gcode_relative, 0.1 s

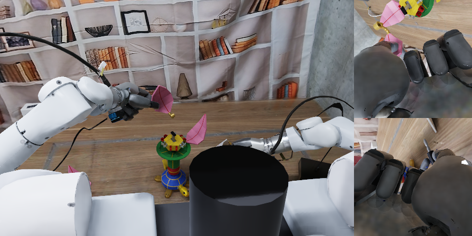R 496 -203 89, 68 10 -73, 6 -99 -8, 9, tips -28 -163 222, -26 -178 224, -7 -148 128, 12 -151 122, 32 -151 116. L 510 56 336, 7 -76 -64, 88 35 -32, 2, tips -34 162 224, -36 170 224, -12 147 136, 10 150 133, 29 151 125. Camera -204 71 813, 80 -8 -59, -10 -99 0

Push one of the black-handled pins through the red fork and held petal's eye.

T1 G91 G1 X-4.4 Y6.7 Z5.0 A1.1 B-0.7 C0.0 S0.0
T2 G91 G1 X1.7 Y2.6 Z-6.2 A-0.2 B1.7 C0.7 S0.0
